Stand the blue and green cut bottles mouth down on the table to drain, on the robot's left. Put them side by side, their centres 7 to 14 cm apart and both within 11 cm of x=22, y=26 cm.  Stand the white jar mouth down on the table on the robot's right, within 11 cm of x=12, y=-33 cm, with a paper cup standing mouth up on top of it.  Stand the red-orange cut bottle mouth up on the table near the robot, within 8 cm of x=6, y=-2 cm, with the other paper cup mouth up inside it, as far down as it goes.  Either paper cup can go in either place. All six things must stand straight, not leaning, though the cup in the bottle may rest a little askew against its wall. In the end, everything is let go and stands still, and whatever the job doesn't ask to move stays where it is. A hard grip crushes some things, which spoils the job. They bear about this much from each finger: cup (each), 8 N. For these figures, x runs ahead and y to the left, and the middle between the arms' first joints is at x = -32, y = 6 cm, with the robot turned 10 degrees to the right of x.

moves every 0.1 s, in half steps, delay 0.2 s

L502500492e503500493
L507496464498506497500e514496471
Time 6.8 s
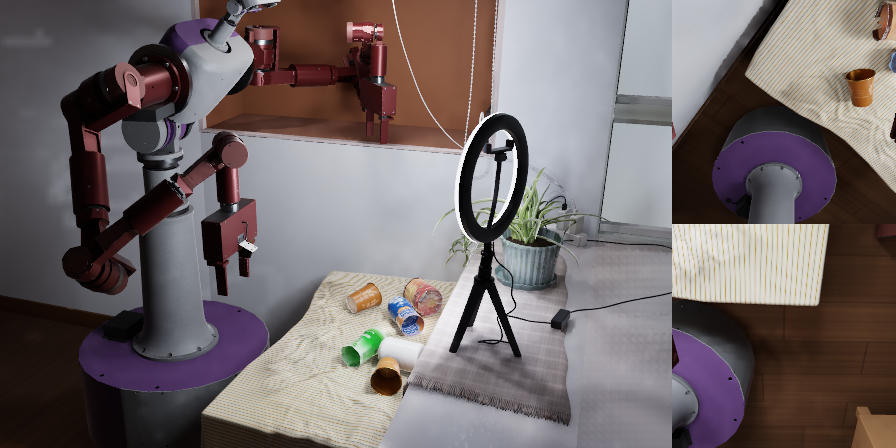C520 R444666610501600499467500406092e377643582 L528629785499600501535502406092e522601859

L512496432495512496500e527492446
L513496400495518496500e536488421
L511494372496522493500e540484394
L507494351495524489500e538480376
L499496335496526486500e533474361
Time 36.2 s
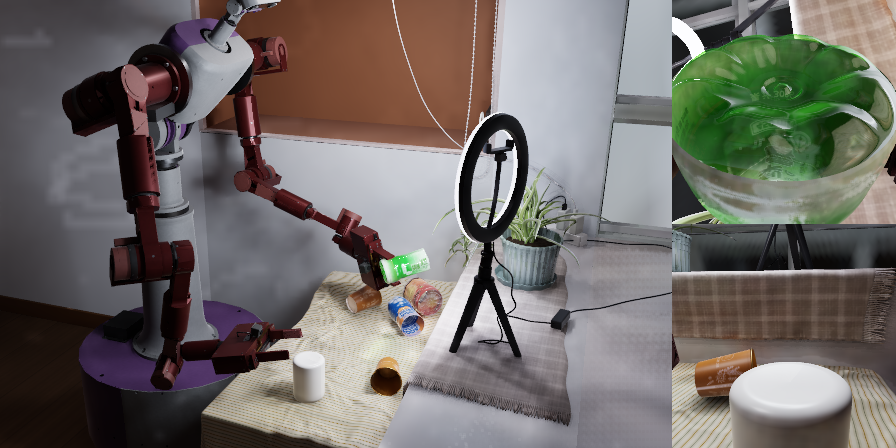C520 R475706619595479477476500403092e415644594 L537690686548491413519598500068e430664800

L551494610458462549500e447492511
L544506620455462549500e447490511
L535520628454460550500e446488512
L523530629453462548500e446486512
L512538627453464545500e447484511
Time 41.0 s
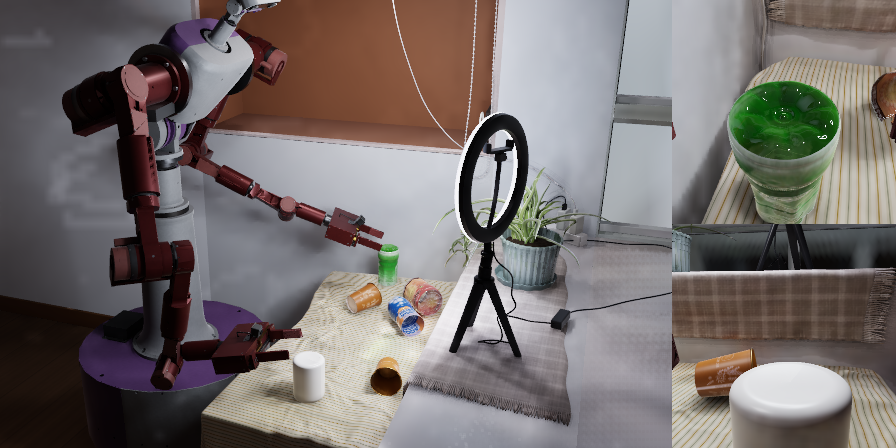C520 R475706619595479477476500403092e415644594 L533706775593535490489500401092e382646811

L513488472508512502500e509508499
L523476451514522503500e517512493
L527468443521530506500e522516490
L526466449529532507500e528518488
L522470464534530508500e529518486
L516474477533526510500e529516486
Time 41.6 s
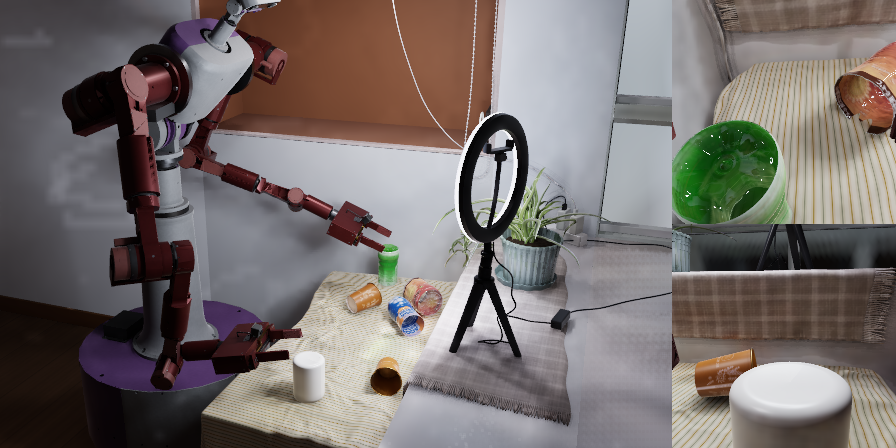C520 R475706619595479477476500403092e415644594 L537702764588541477470512406092e385649809

L514478493530520509500e527514487
L509484503524512508500e521510488
L503490505515506504500e510506493
L501496502e503502498
hold
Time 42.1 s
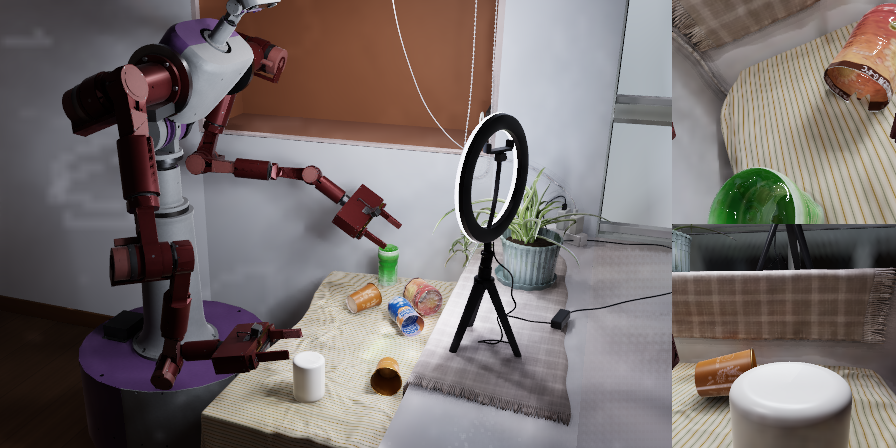C520 R475706619595479477476500403092e415644594 L541697761579555474451533420092e392652806

hold
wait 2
L504510495501504502500e509506503
L515536483507512510500e538520499
L528562467510524519500e575534491
L538570453513534523500e603540485
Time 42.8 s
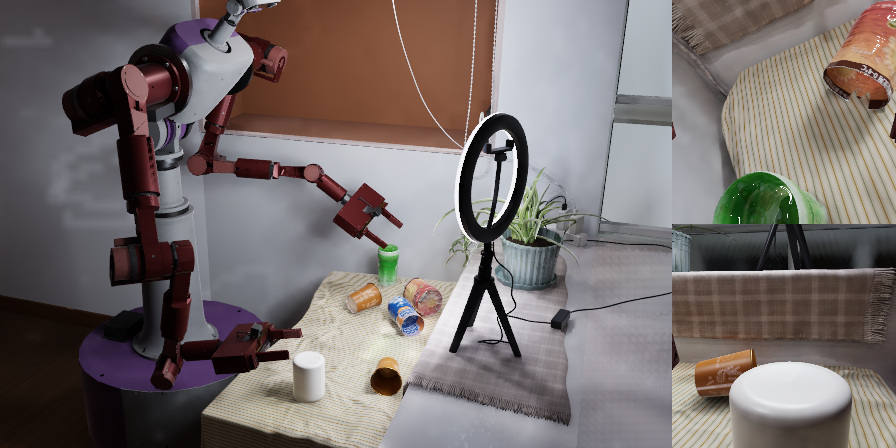C520 R475706619595479477476500403092e415644594 L541698760577557473447534422092e396654805

L542560444511542524500e619538481
L541542439507546522500e627530478
L536518442504542517500e617518480
L528500452501536512500e595510485
L519492471497522507500e561504491
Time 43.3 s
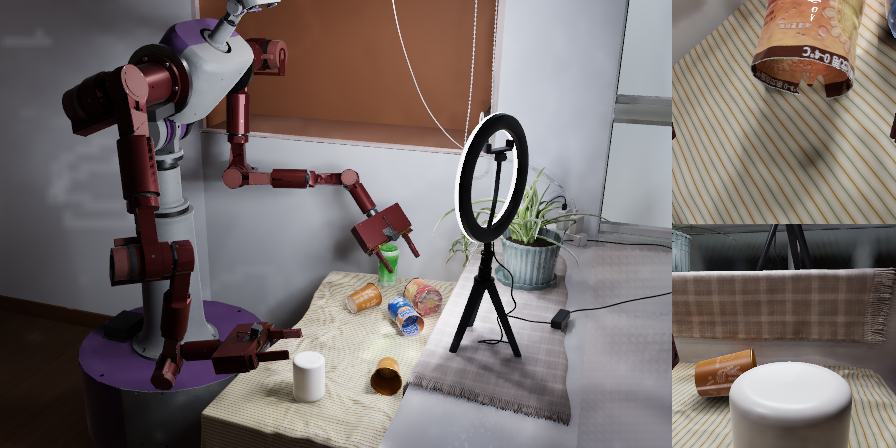C520 R475706619595479477476500403092e415644594 L550714746550575456417526451092e421662802

L509494489498506501500e524500496
hold
hold
hold
hold
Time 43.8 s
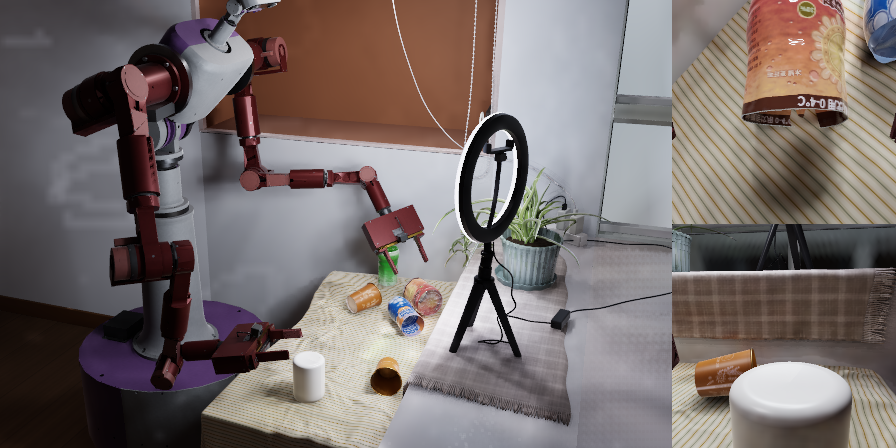C520 R475706619595479477476500403092e415644594 L553713741541576449410523462092e433664800

L503510493
L506518487501502502500
L504520485
L504518485
L506520487e512504514
L506520487e514504517
L507520488
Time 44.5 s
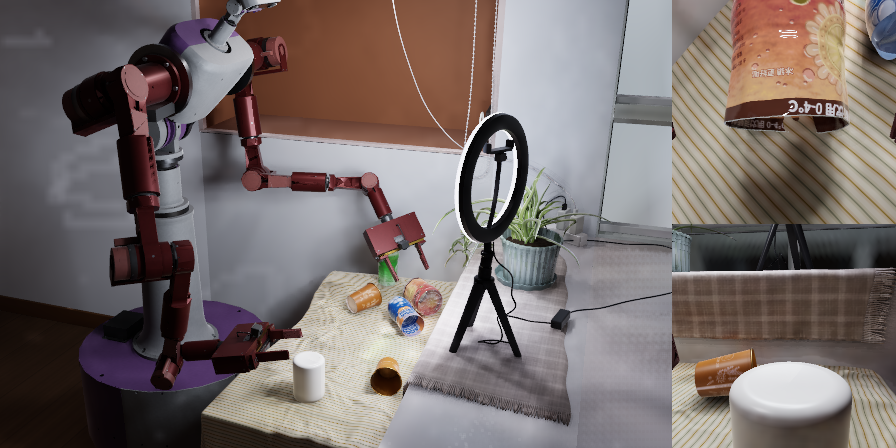C520 R475706619595479477476500403092e415644594 L554719738539577449410522463092e435664799

L508520487
L508520490
L509520492
L509522492
L509522492e516502509
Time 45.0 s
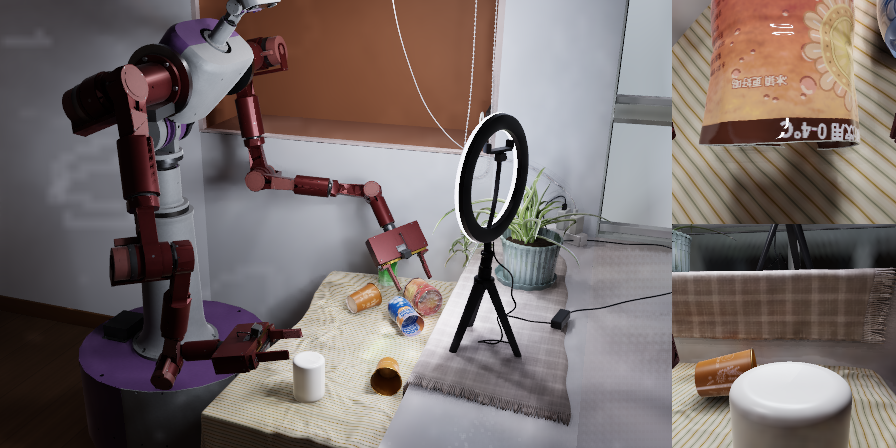C520 R475706619595479477476500403092e415644594 L556724735539577450410522463092e438664800

L509520492e517502511
L510520493
L509520492
L509520492
L508516494498500501495
